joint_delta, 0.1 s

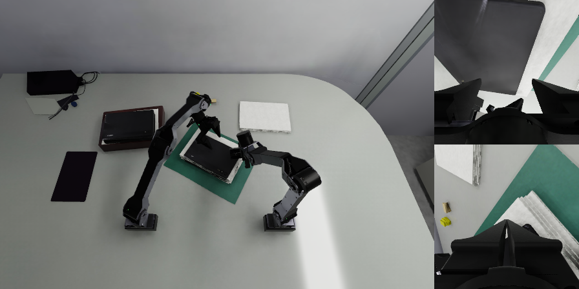R joints 28 95 39 2 11 -76, 342 -145 76, 61 11 -78, -77 -16 -62, 0. L joints -27 149 134 -83 36 89, 369 -17 86, -37 -47 -80, 88 -45 -14, 85. Camera -198 -16 1028, 50 -1 -86, 0 -100 1

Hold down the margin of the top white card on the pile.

R502501491520500505500 L488500505497498501501
